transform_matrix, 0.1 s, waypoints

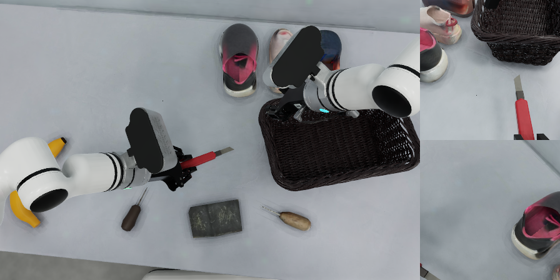R 440 -109 159, 26 31 -91, 82 -58 4, 40. L 322 64 112, 23 -50 -83, -92 -38 -2, 18. Camera 169 -3 879, 26 3 -97, 3 -100 -3
right matrix: 0.515 0.816 0.264 0.440 0.753 -0.577 0.315 -0.109 0.409 0.037 -0.912 0.159; gripper: 0.040
left matrix: 0.307 -0.923 0.233 0.322 -0.773 -0.385 -0.504 0.064 0.555 -0.025 -0.831 0.112; gripper: 0.018

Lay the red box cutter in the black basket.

right matrix: 0.241 0.963 0.123 0.398 0.889 -0.270 0.370 -0.072 0.389 0.020 -0.921 0.176
left matrix: 0.137 -0.983 0.122 0.344 -0.806 -0.182 -0.564 0.044 0.576 -0.021 -0.817 0.136; gripper: 0.000
